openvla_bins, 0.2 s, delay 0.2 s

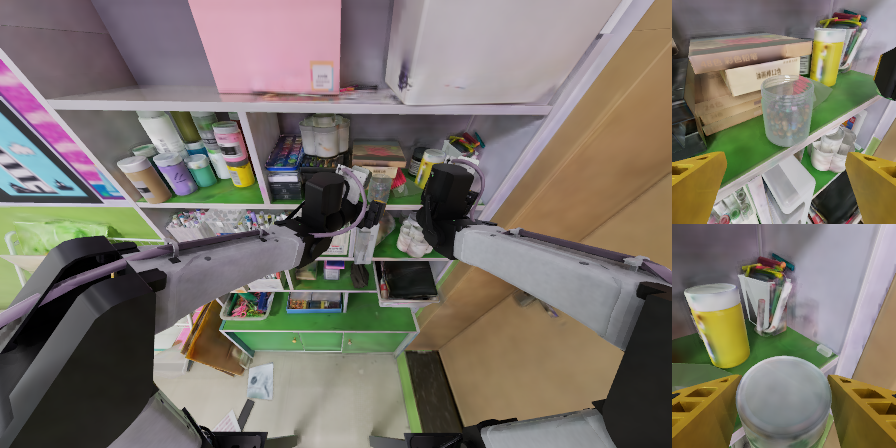R 309 -92 502, 63 -43 65, 78 42 -47, 60. L 73 -69 505, 58 -41 71, 81 40 -43, 84. Camera 610, 1 -74 -67

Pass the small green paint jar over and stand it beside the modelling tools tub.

127 128 128 128 128 128 130 128 128 128 128 128 128 236
